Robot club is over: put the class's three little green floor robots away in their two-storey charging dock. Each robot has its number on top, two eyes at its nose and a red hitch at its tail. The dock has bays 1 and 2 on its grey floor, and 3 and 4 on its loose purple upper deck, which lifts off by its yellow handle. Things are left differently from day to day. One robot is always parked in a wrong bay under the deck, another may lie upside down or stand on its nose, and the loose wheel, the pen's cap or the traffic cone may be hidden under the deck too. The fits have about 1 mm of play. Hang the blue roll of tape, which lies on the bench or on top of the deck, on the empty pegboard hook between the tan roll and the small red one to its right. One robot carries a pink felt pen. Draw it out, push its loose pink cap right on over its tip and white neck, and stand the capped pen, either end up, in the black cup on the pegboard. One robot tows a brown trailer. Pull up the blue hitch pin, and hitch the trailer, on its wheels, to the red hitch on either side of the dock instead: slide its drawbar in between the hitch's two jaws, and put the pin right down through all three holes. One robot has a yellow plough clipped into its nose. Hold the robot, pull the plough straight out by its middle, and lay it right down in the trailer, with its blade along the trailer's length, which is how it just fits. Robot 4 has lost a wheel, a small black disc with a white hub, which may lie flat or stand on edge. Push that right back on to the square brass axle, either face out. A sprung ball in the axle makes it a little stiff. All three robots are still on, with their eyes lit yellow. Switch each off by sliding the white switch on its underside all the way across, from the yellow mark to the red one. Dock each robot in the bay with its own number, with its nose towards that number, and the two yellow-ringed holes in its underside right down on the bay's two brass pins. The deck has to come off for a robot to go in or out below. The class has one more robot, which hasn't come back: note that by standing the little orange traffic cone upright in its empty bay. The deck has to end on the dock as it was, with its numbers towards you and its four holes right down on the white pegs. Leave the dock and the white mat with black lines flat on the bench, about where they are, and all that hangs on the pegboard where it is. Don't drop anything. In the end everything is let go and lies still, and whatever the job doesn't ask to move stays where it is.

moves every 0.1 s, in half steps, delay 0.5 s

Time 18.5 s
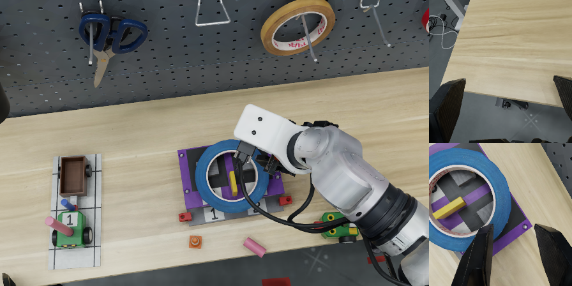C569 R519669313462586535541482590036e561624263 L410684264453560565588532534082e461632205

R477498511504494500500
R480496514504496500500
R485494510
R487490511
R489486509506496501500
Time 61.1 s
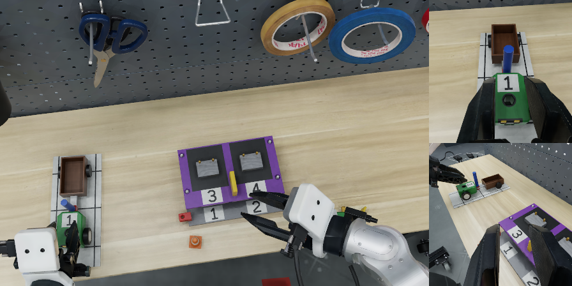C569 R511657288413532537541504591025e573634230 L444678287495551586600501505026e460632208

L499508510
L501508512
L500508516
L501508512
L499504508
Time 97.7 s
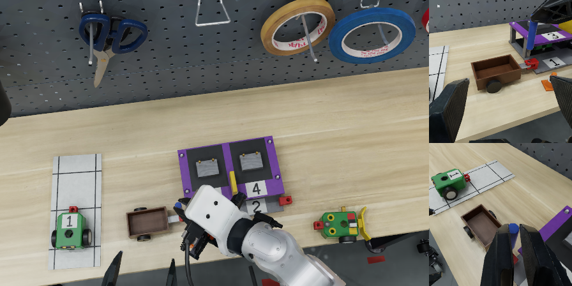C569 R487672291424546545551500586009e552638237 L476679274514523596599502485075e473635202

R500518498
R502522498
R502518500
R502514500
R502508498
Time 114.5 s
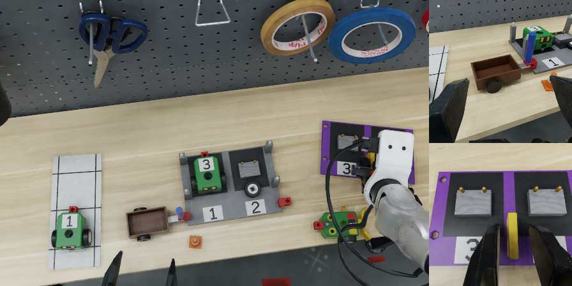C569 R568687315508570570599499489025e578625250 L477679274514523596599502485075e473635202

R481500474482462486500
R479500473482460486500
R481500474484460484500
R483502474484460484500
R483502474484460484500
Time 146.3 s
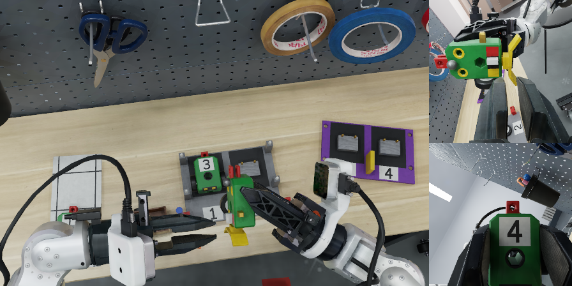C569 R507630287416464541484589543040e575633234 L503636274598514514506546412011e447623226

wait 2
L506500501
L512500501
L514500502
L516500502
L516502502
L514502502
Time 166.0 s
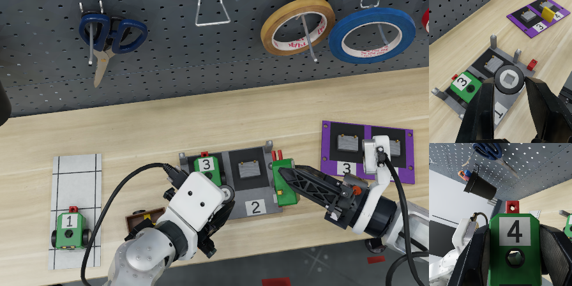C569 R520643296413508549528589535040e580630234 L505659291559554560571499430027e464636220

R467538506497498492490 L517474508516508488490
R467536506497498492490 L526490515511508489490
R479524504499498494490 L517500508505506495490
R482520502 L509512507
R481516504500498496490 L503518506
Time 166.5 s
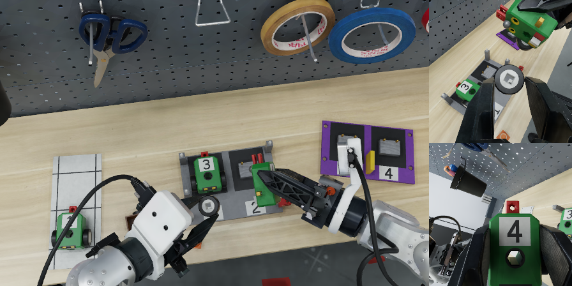C569 R516649297414513549532589532040e576632236 L501649285568544558565500424027e459633214

R479514504 L503520506
R482512502500498496490 L501518506
R484512502 L501516506
R484510502500498496490 L501516506
R483510504 L501516506
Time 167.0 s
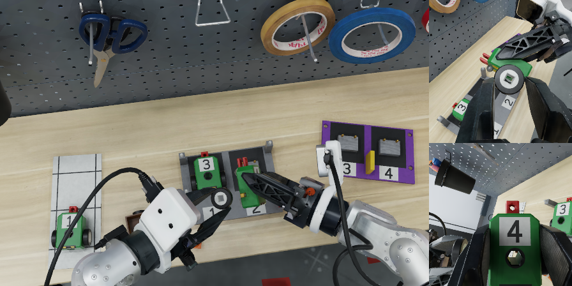C569 R511656298414518548535589529040e572634238 L505647287574536558561501421027e460634215

R484506502 L501514506
R488502501 L498508504
R492498499 L496504504
R492496499 L496502502
R492496501 L496504502
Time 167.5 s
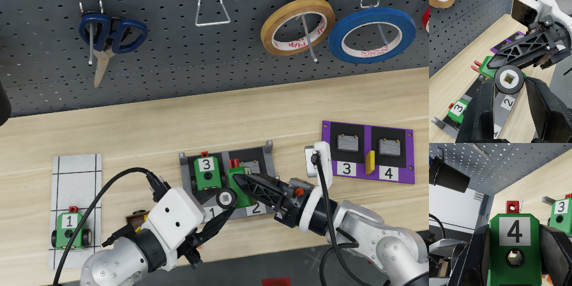C569 R508660298415521548537589528040e570635239 L507650288574536557561501421027e461635216

R492496501 L496504502
R494496499 L496502502
R496496500
hold
hold
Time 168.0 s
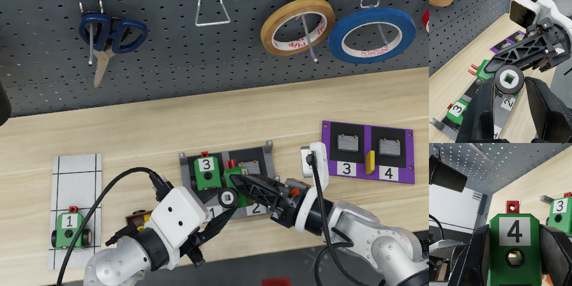C569 R508660299415521548538588528040e569635240 L507651288574536557561501421027e462635217

L496504502
L493508505500498498490
L495510505
L500510504
L504510502
L506508503
L508508501
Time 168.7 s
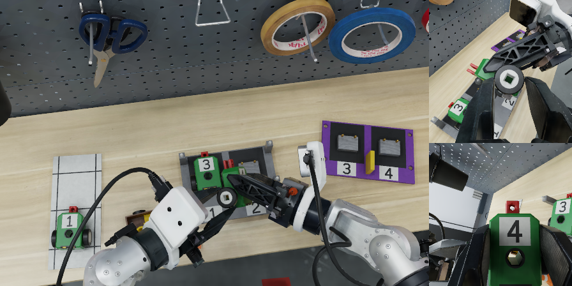C569 R507660299415521548537588529040e569635240 L507652289573536558562501421027e462635216

L508510503
R498498500 L506514503
R496494500 L506516501
R492486497501498506490 L504518498496500502490
R486478496503496510490 L502520496494500503490
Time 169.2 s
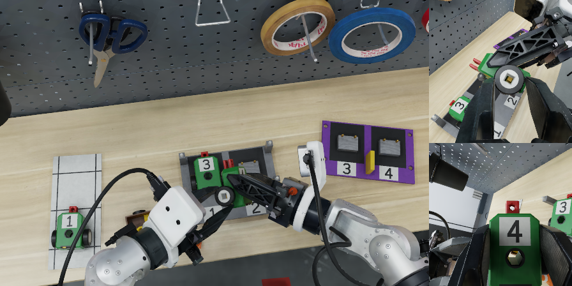C569 R507660299415521548538588529040e569635240 L506654290573536559563501422027e463636217

R482470496505494513490 L501522494492500503490
R482470498505496513490 L499524492490500503490
R482470498505496513490 L499522492492500503490
R484470498505496513490 L499522494492500503490
R488478499503496508490 L499516494494500503490
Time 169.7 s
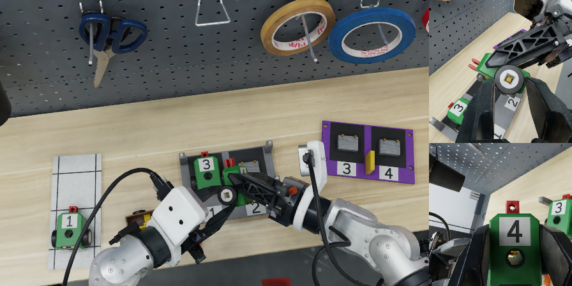C569 R507660299415521548538588529040e569635240 L507655290573535559562501422027e463636217

R492484499503498506490 L498512496494500503490
R494488497501498506490 L500508496496500502490
R496490500502498504490 L500508496
R500496498502498502490 L500504498
R502500498500500502490 L502502498500500500490
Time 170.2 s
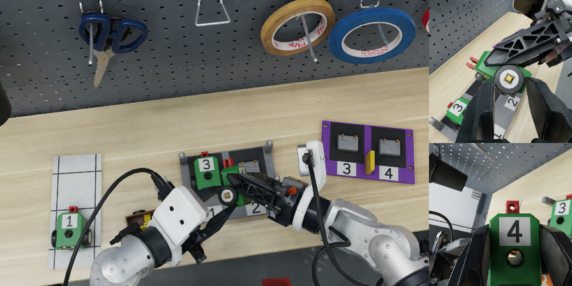C569 R507660299415521548539588529040e568635240 L507655290573535559562501422027e464636217

R502502498 L502500500
hold
hold
hold
hold
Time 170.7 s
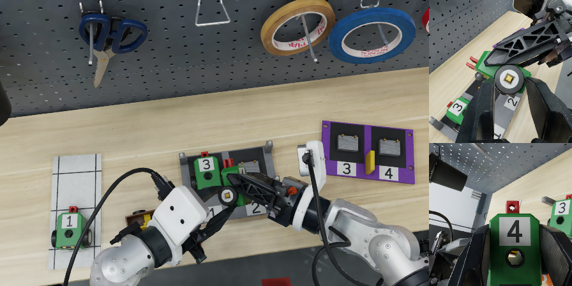C569 R507660299415521548538588529040e568635240 L507655290573535559562501422027e464636217

hold
hold
hold
hold
hold
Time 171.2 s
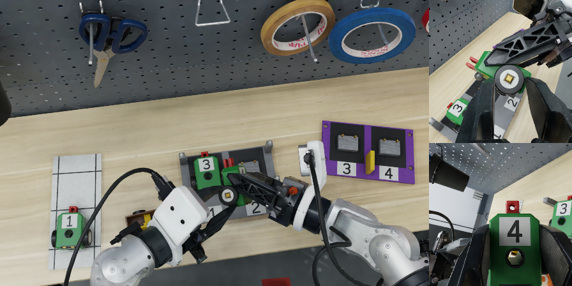C569 R507660299415520548537588530040e569635240 L508655290573535559562501422027e464636217

L500500500500500500514
L500500500500500500510
L500500500500500500506
hold
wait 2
Le473486507
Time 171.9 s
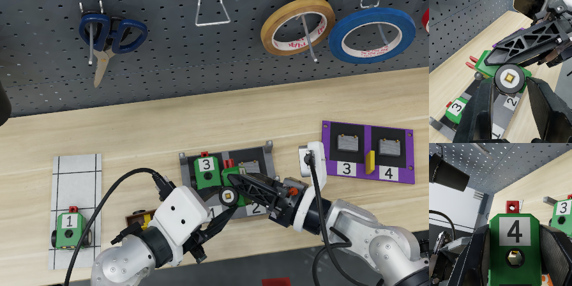C569 R507660298414520548537588529040e569635240 L507656291572536559563501422037e463636217

Le448472516
Le434460527
L504496498e440456531
Le441450537
L494502499
L490506501
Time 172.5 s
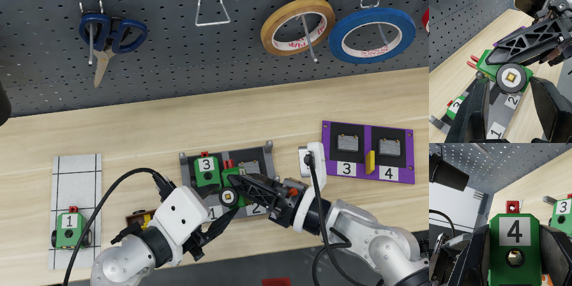C569 R507660299414520548537588529040e568635240 L507656290572537558562503421036e460634219

L488506503
L487504505
L489502505
L493500505
L496500502
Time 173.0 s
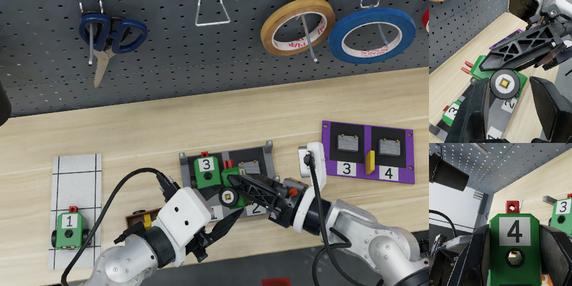C569 R507660298414520548537588529040e568635240 L509655290574534558561500421036e451628224

hold
hold
hold
hold
R502502502 L493490495
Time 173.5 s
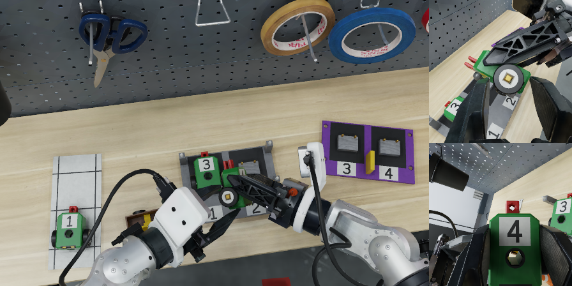C569 R507660298414520548537588529040e568635240 L508656290573536558562500422036e450627224

R502506504 L485480488
R504510504 L480472484
R506516503 L478468485
R533518508497504488490 L483478506496490502517
R560520517497506477490 L489490527492482503517
R578518523495508473490 L491500539487476505510
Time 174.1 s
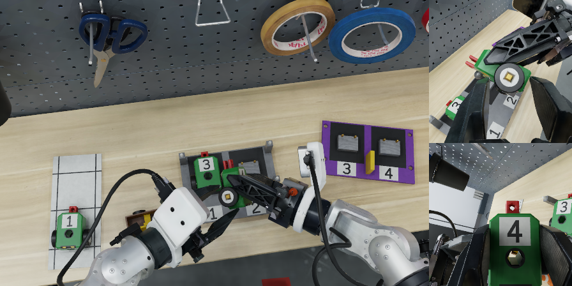C569 R507660299414519548536588530040e569635240 L507655289573536558562501421036e449625224

R580514521495510475490 L491506541485476504500
R582514522495510475490 L489508541483474506500
R584516522495512475490 L489508539483474506500
R586516522495512473490 L490506535483474506500
R588516522495512473490 L490502535483474506500
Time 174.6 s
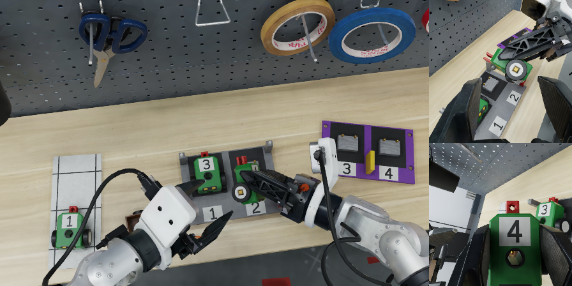C569 R515663302418528550546584528040e572633241 L504651291568539562568499426053e447623224

R590516523495512473490 L490498533483474506500
R590516523493514471490 L490494531483472506500
R592512523494516469490 L489490529483470506500
R580508521495514471490 L491490523485476506500
R582506520496514469490 L490488521483474506500
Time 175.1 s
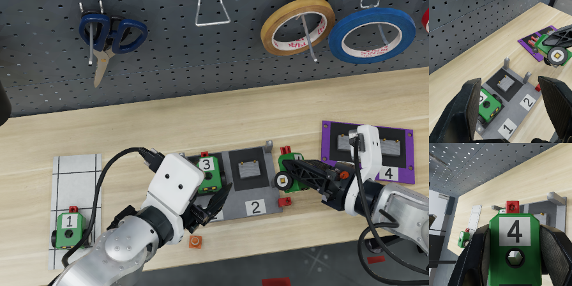C569 R532665306428544554563575523040e579629242 L502652300554549568580495440053e450625231

R588504520496516467490 L487484523481470508500
R575502517497514471490 L492486517485476504500
R572504518498514470490 L490498513483474506500
R580506523496516465490 L488506515481468506500
R589512531495518457490 L495528511477464505500
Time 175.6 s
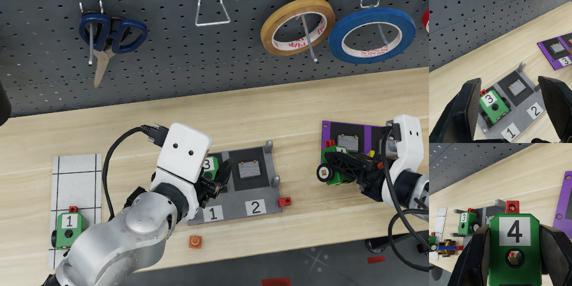C569 R547667309441558556577562516040e584624243 L501650306540557572589494455053e455627238

R587520530493520455490 L491552507477462507500
R571526526493518457490 L492572501479466510500
R564528524494516461490 L494582499483470510500
R552526520494514467490 L492580499485474510500
R548526522496514467490 L496578500487476509500
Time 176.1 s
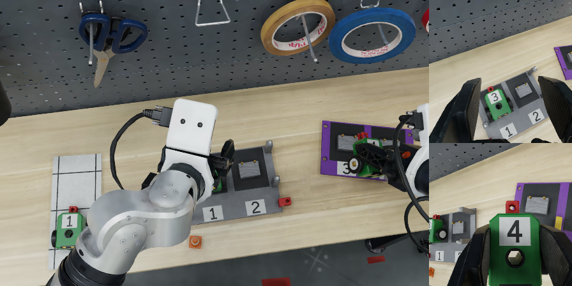C569 R560668313460570559589545508040e586621246 L500648310522567571597494476053e463629246

R544524523496514469490 L498572500489480507500
R540524521497514471490 L500564498491482507500
R539520515497512475490 L500548498493488505500
R533522510498510480490 L504538500496494504500
R529520509498506484490 L504532502498498504500
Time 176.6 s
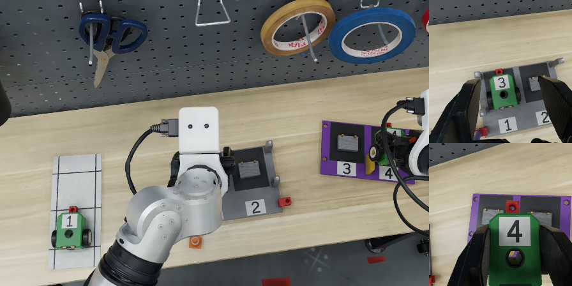C569 R570672319484579559598521498040e583620252 L499663310502578563600497501053e471632246

R525520507500506486490 L505528505
R526516505499506488490 L507520507
R522514505499504490490 L507516507
R521512507499504490490 L509514507502502502500
R521512507499504490490 L509514507
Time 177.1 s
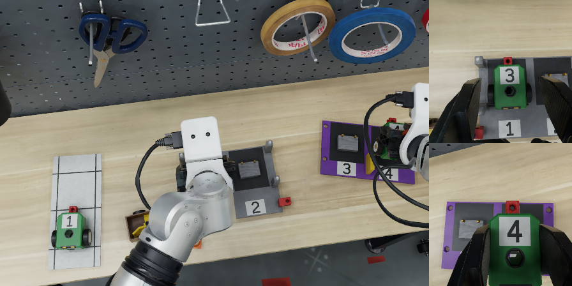C569 R574678323500582557600506492040e578621257 L497676309493582556599500513053e476633246

R520514504499504490490 L509514505
R520508502501504492490 L507508505
R518504502501502494490 L507502505
R516502500499502494490 L510498503
R516502498499502494490 L512496503
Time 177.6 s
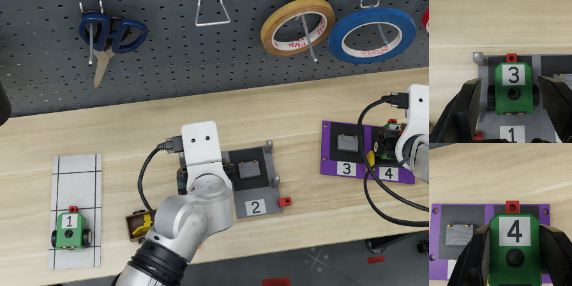C569 R575681324504582557600502491040e576621258 L497680310491583556599501514053e477633246

R516502498499502494490 L512496503
R514502498 L510496503
R514502498 L508496503
R510500497 L504498502
R504500498
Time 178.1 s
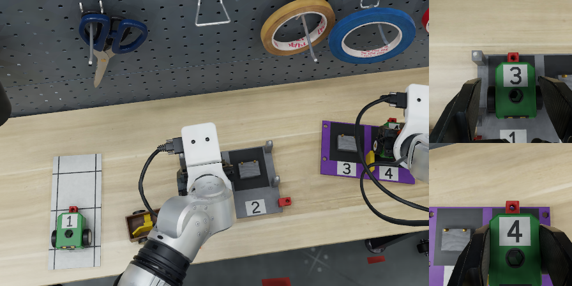C569 R576682325505582558599501490040e574621260 L497682310491583556599501515053e478633246

hold
hold
hold
hold
R500508500
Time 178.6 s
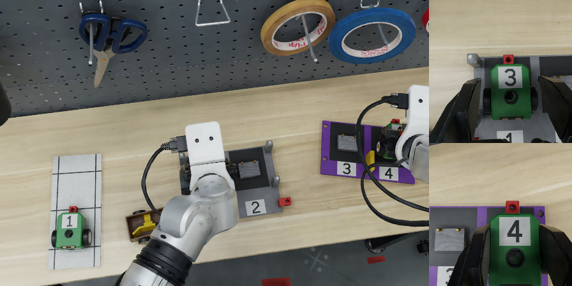C569 R577682324507582557599499489040e574621260 L498682311491582557599501513053e478633247

R500516500
R500522498
R496516502
R496510504
R498510504
R496510502
R496510504
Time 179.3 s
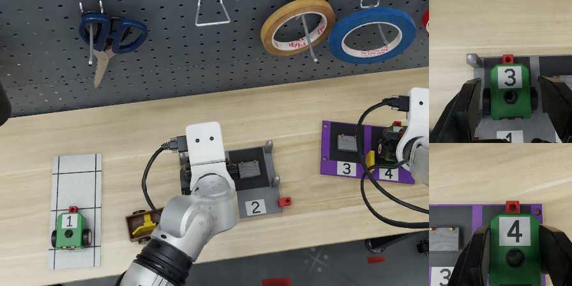C569 R578684323508582557599498489040e573621260 L498682311491582557599501513053e478633247

R496510504
R496514502
R498510500
R498504500
hold
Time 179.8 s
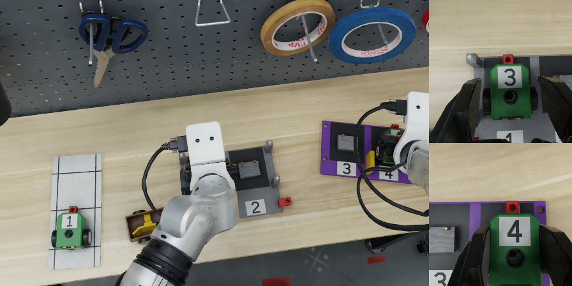C569 R578686324508582557599499488040e571622261 L498682311491582557599501513053e478633247

R496500502
hold
hold
hold
hold
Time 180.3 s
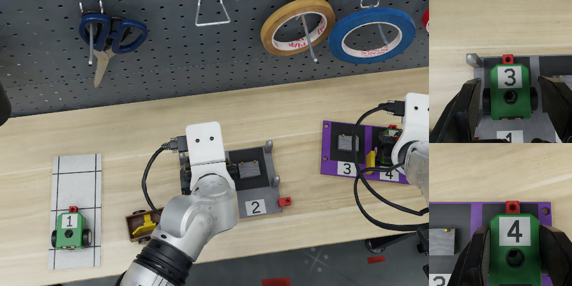C569 R578688324507582557599499489040e569621263 L498682311491582557599501513053e478633247

R498500502500500500514
R498500502500500500510
R498500500500500500506
hold
hold
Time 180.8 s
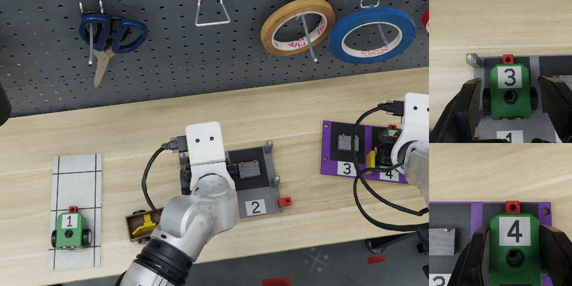C569 R578688324507582557599499489040e569621263 L498682311491582557599501513053e478633247

R504502496
R504504496
R504502496
R504502498
hold
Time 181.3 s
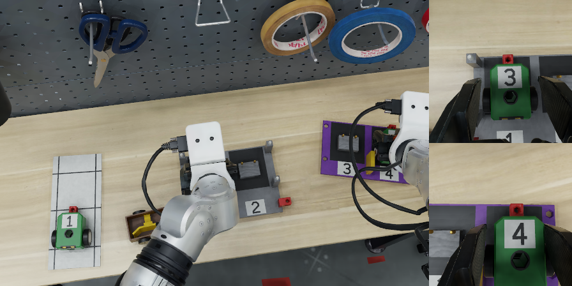C569 R577687325507581558599499490049e569621263 L498682311491582557599501513053e478633247

hold
hold
hold
L502510502
L502516504500498500500
L500520504
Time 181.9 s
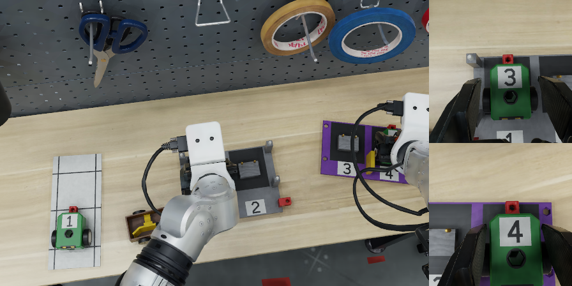C569 R578688324507582557599499489049e569621263 L498682311491582557599501513053e478633247

L498518504
L497516506
L499516508
L497516508
L498512504
L498508502
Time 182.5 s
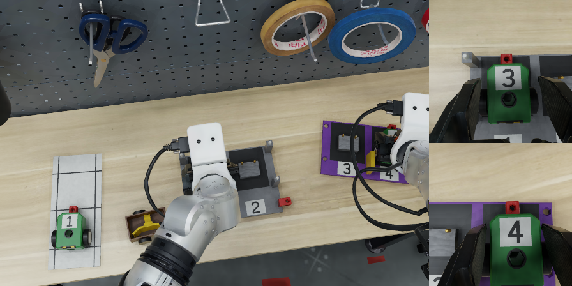C569 R578688324508582557599499489049e568621263 L498684311491582556599501514053e479633247

hold
hold
hold
L500498502500500500477
L500498502500500500477
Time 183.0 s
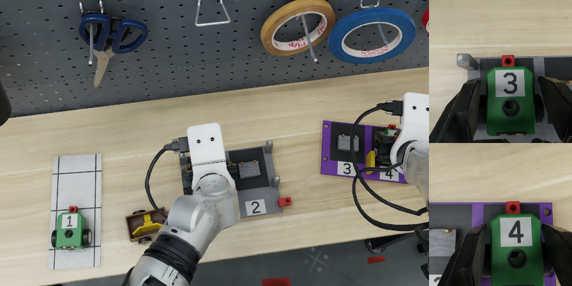C569 R578688324507582557599499489049e568621263 L498687312491582556599501514053e481632249

L500500500498500500486
L500500500498500500490
L500500500500500500490
L500500500500500500490
hold
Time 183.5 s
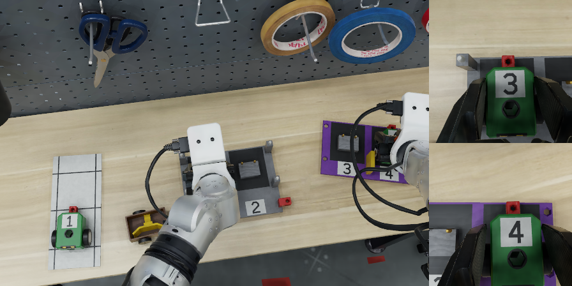C569 R578688324507582557599499489049e568621263 L498687312491582556599501514040e481632249

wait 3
R499476494 L500480500
R499452490 L500460498
R491432489 L502446498
R485426492 L498442500
R460452481501488506481 L498448498
R437478469501476506481 L498452498
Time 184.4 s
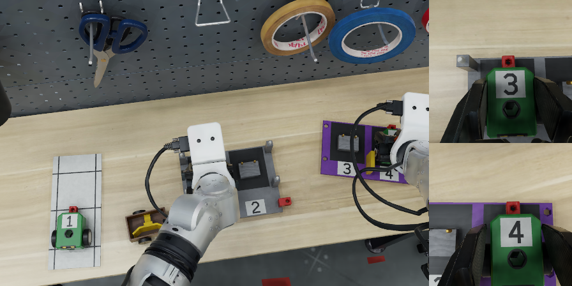C569 R578687324509582557599497489049e570621262 L498687312491582556599502513040e480632249

R431494468502474504489 L496460500
R433496468502472502500 L476474497500502498490
R430498464502470502500 L456482499502504498490
R434502464502470504500 L450486498504506498490
R432500464502470504500 L454488497504508498490
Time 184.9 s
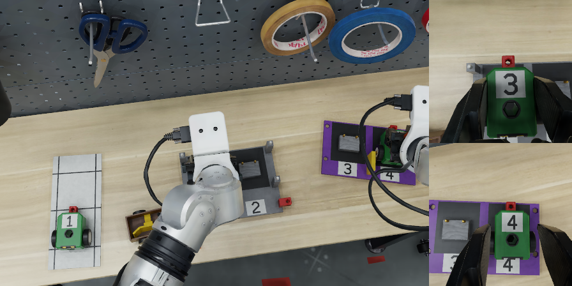C569 R575677321506582557600497493036e579621255 L499677312491582557599502513040e478632248

R430500462502470504500 L452488498504510498490
R436500462502472502500 L452490498504508498490
R432502460502470502500 L452494498502508496490
R430504460502470502500 L450498498502508496490
R434504460502472502500 L450498498502506498490
